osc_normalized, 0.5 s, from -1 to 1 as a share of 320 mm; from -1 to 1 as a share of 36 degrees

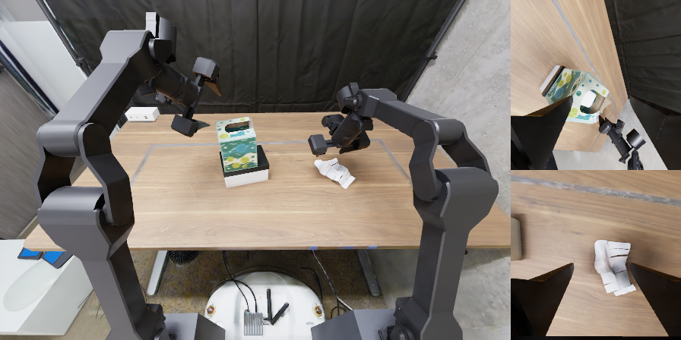R 501 -221 100, 32 7 -94, 17 -98 -1, 84. L 498 156 278, 56 -40 -72, 59 -42 69, 86. Camera 5 41 545, 69 0 -73, -2 -100 -1

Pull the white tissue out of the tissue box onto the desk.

[-0.014, 0.000, 0.024, 0.000, 0.000, 0.000, -0.95, 0.000, 0.000, 0.000, 0.000, 0.000, 0.000, -0.99]
